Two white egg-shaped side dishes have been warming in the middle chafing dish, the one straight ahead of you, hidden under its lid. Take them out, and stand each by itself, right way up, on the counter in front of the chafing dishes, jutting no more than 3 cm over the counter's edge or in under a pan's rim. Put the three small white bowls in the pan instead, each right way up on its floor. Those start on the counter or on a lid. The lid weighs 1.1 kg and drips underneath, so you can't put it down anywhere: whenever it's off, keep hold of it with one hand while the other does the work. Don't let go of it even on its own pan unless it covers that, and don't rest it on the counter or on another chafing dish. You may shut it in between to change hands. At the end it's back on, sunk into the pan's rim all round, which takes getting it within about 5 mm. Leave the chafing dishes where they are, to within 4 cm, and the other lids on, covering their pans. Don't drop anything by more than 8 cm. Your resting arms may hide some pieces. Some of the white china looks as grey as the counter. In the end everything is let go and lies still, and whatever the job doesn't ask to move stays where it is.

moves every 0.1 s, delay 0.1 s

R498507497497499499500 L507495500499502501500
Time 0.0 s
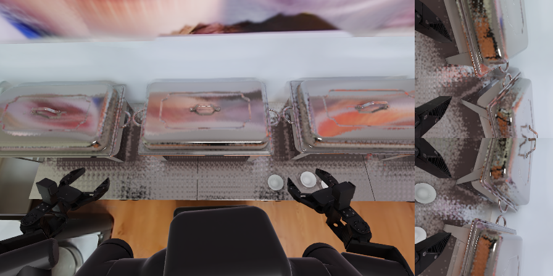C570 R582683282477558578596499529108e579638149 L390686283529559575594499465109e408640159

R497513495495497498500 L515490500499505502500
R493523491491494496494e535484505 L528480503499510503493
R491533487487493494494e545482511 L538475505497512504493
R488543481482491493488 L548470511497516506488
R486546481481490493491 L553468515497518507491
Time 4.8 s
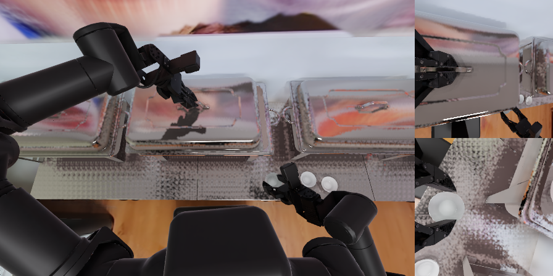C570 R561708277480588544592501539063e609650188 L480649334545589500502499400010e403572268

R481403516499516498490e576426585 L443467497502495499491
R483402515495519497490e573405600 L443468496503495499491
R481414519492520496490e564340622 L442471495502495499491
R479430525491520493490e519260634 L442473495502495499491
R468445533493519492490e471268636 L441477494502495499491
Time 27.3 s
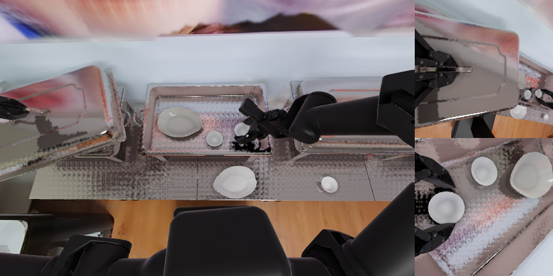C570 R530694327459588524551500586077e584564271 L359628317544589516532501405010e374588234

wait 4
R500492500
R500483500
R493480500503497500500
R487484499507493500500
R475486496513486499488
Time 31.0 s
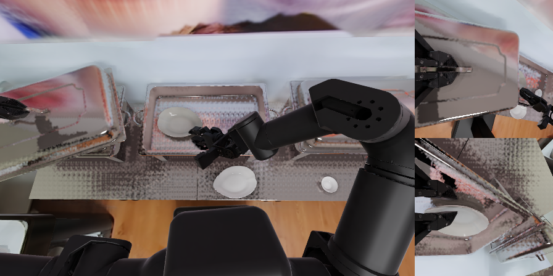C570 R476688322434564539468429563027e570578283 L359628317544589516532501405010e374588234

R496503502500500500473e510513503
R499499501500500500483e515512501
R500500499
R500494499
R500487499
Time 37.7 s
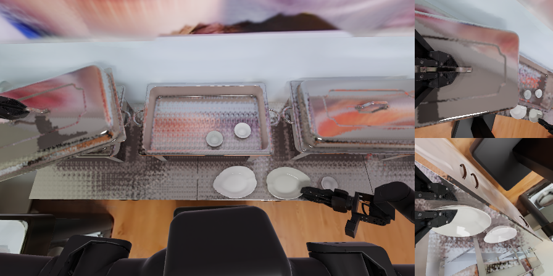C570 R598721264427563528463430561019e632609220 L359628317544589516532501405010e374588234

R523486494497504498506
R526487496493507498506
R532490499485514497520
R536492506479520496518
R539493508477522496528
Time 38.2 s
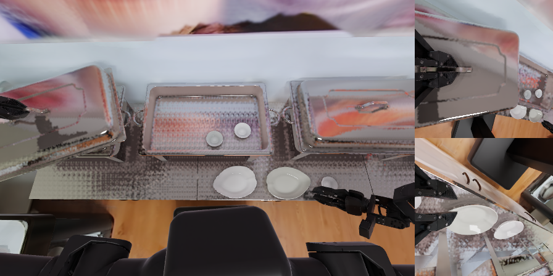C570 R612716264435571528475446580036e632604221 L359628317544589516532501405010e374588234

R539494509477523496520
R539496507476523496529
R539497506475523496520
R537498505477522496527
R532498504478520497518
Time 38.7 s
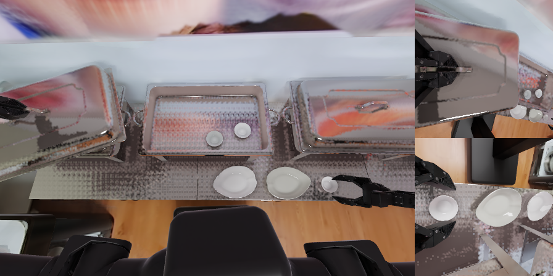C570 R631713270450585520513485598074e631599224 L359628317544589516532501405010e374588234

R520501502485513498516
R511502503492507498508e497494511
R504501501496503499500e498497508
hold
hold
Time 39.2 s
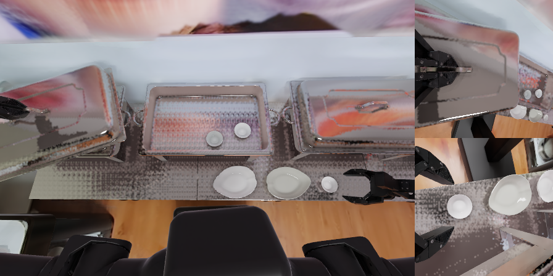C570 R637713270454588513527500596089e631596227 L359628317544589516532501405010e374588234

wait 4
R496507501
R491514502
R484524504
R480530504
R482525505501500501495
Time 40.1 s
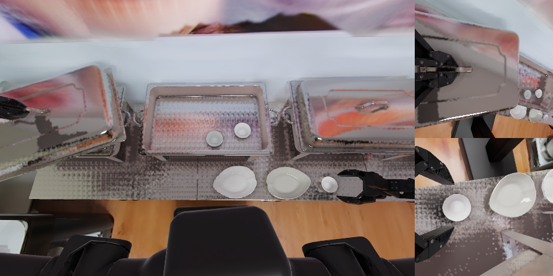C570 R632722271455589512526500597089e631599226 L359628317544589516532501405010e374588234

R486518505501500501495
R493510504500501501465
R496504501500501501468
R499500501501500500476
R500500501501500500489
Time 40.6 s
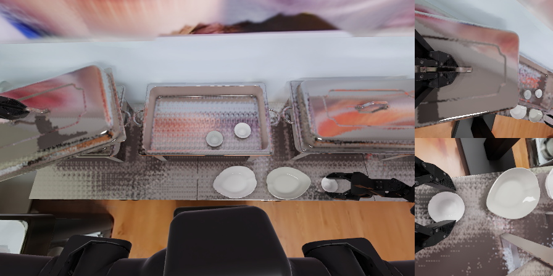C570 R629727272455588513527500596065e631603225 L359628317544589516532501405010e374588234

R500493499500500500489
R500487498500500500489
R500478497
R500473495
R501476496
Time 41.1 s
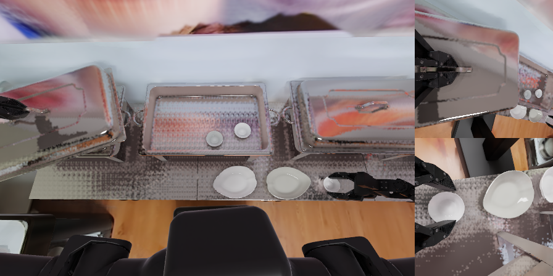C570 R629719271454588513527500596065e630596228 L359628317544589516532501405010e374588234

R501483497
R500491499
R500496501
R499499502
R500499502
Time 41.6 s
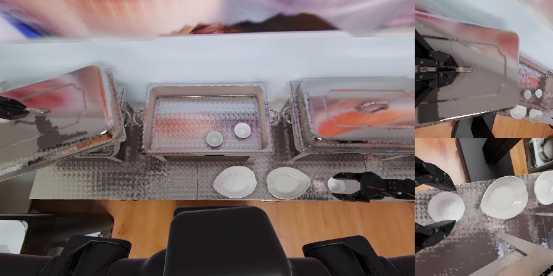C570 R629715270455588512526500596065e629590231 L359628317544589516532501405010e374588234

R500499502
R500499502
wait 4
R494492501
R488485502
R475473504
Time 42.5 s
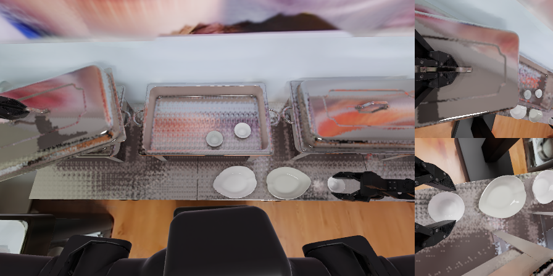C570 R627712271455588513527499596065e626584233 L359628317544589516532501405010e374588234

R466464504
R458458507
R453456508
R449456509
R449457508
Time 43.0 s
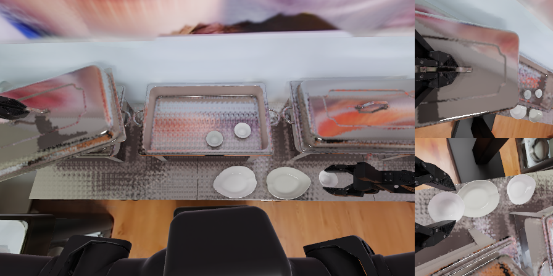C570 R605691276455588513527500596065e613562239 L359628317544589516532501405010e374588234

R447459508
R446461510
R445466518e459467496
R445471524e462474495
R448478536
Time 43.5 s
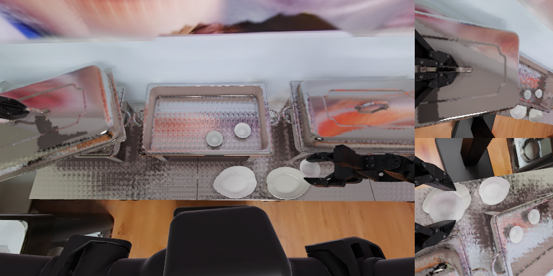C570 R579673285455588514528500596065e593545242 L359628317544589516532501405010e374588234

R453486544
R457494548
R461498551e494507519
R464501554e503513521
R461500558
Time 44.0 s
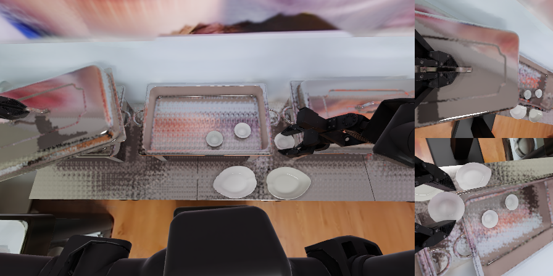C570 R559668311455589513528500596065e581544251 L359628317544589516532501405010e374588234

R463505557
R466510555e495526536
R468516555e499533537
R466517557
R471526548
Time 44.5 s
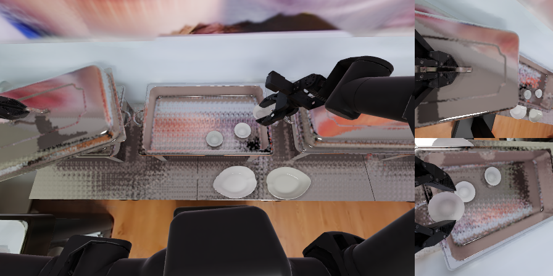C570 R543672342455588514528499596065e579556267 L359628317544589516532501405010e374588234

R476534539e493544534
R486542521e504543526
R491544510
R497538501
R499528499
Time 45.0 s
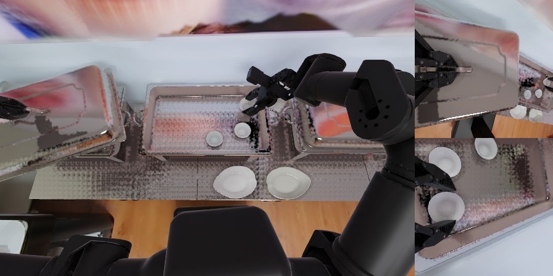C570 R536690353455588513527499596065e576573279 L359628317544589516532501405010e374588234

R498514499499500500514e508513503
R499506499500500500513e510508500
R498501500500500501511
R499502498
R500502498
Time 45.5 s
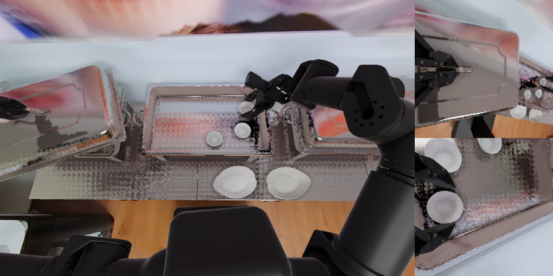C570 R536693353455588513527500596077e578577281 L359628317544589516532501405010e374588234

R500502498
R500502498
hold
hold
hold
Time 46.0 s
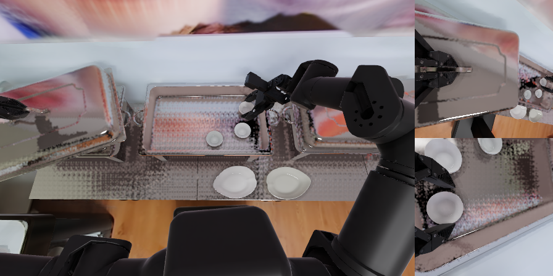C570 R536694353455588512526500596077e579576280 L359628317544589516532501405010e374588234

hold
R501490500 L508499502500501500491
R501479500 L517499503
R505464495502506501500 L531499506500503501491
R509456488502511502500 L540499507500503500491
R520454474502515503500e537459457 L553499509500505500491
R528455463504518503500e547461444 L559501509500505500491
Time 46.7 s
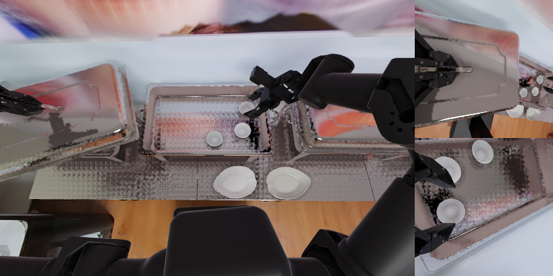C570 R541679347456588520540499592077e586565269 L376627321544589514529500404010e373587232

R532460453503519504500 L564502508500506500491
R534464451503519503500 L564501508501506500491
R539471451503520503500 L564501508501505501491e507480507
R540474452504519504500e543497420 L564503508500505501491e510477511
R543477453504520504500e538505415 L561505506499505501491
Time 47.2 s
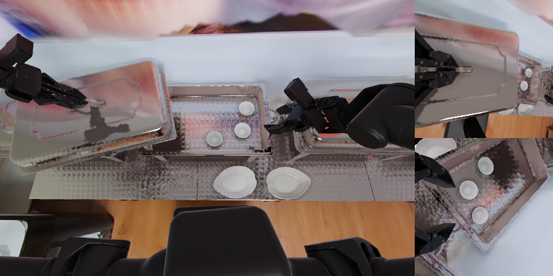C570 R560664322462584538569498572077e604553235 L409628326545589511521501402010e376582235

R543477454504520504500 L561507507499505500491
R544476455504520503500 L563508506500506501491
R547477455504520503500 L563509506500506501491
R543480460504519503500 L562511506500505500491
R538483464503517502500 L561513507500505500491
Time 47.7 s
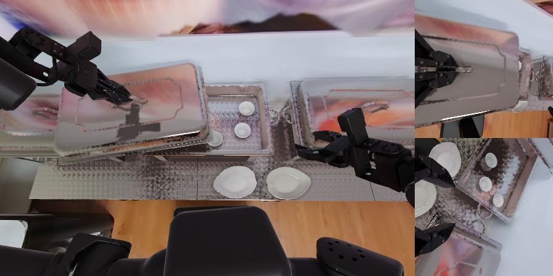C570 R582654299474580553589499545077e608552198 L441632329546588507513501401010e385572246

R527488473502512502500 L560516506500505501491
R519491482502509501500e486506466 L561517506500505500491
R509496492502504500500e495507481 L559520507499505500491e527500535
R503497498 L558522508499505500491
L557524509500505500491
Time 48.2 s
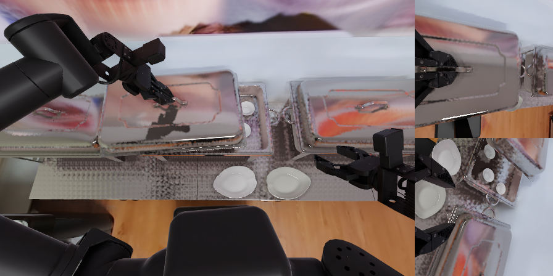C570 R590651290479579558594500534077e601552181 L472642333545589502505500400010e399568261

L556524509500505499491
L546521509501504499491
L538518508501503499491
L524514506
L515510505
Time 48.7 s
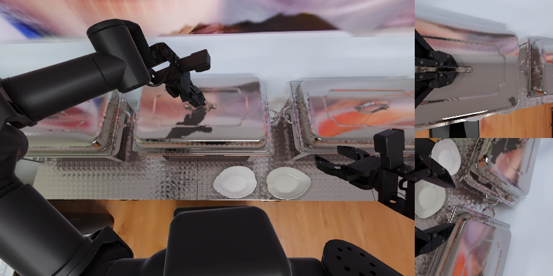C570 R590651290479579558594499534077e601552181 L494652335546589499498500400010e412571274

L505504504
L502499504
L501497503
L500498503
L500498503
L500498503
L500498503
L500499502
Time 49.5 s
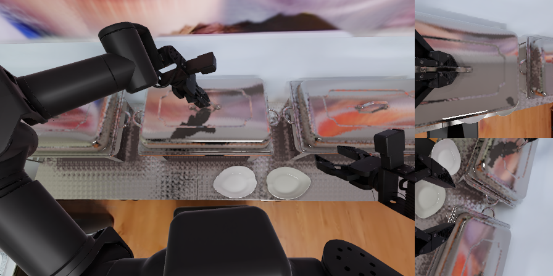C570 R590651290479579558594499534077e601552181 L496654336546589500498501400010e414572276

hold
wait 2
L499505500
L499510500
L499512499
L499513498
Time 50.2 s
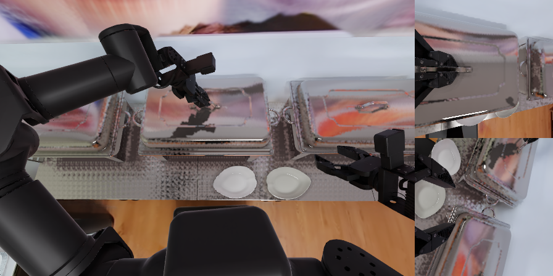C570 R590651290479579558594499534077e601552181 L496656337547588501499501400010e414573276

L498512498
L499511498
L499507498
L499504498
L499503498
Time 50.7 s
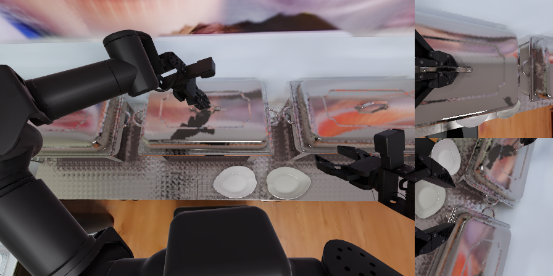C570 R590651290479579558594499534077e601552181 L495659337547588500499501400010e414575277

L499503498
L499503498
L499502499
L499502499
L499502499
L499502499
L499502499
L499502499
L499502499
L499502499
L499502499
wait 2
L499501499499500501525
L499501499499500501525
L499499500500500500525
L499496502500500499512
L495488502500500500508
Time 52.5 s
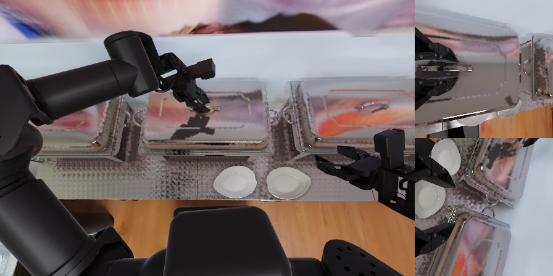C570 R590651290479579558594499534077e601552181 L495660336546589499498500400036e413574276

L491480502501500500505
L485467503501500500508
L480460501500500500507
L483465504501499500507
L488474504
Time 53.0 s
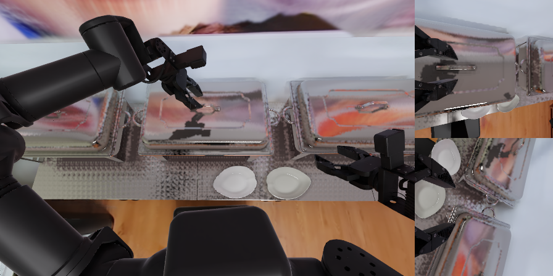C570 R590651290479579558594499534077e601552181 L488646336546589499498500400046e410570272

L494487502
L498494502
L500498501
L500498501
L500498501
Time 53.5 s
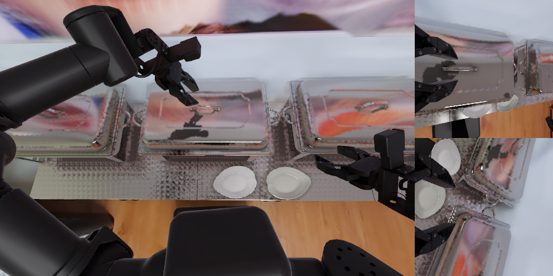C570 R590651290479579558594499534077e601552181 L486643337546589500498500400048e409568270

L500498501
hold
hold
hold
hold
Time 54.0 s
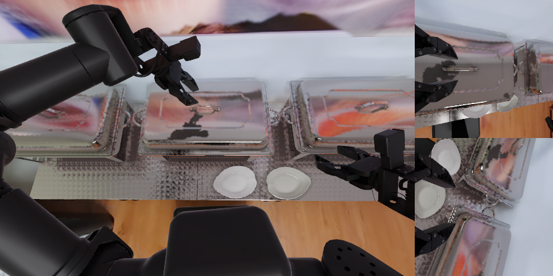C570 R590651290479579558594499534077e601552181 L486642337546589500499500400048e409568270

hold
hold
hold
hold
hold
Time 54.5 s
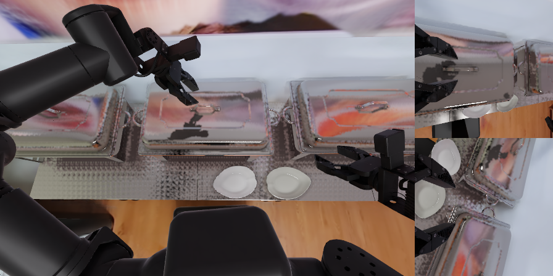C570 R590651290479579558594499534077e601552181 L486642337546589500499500400048e409568270

done
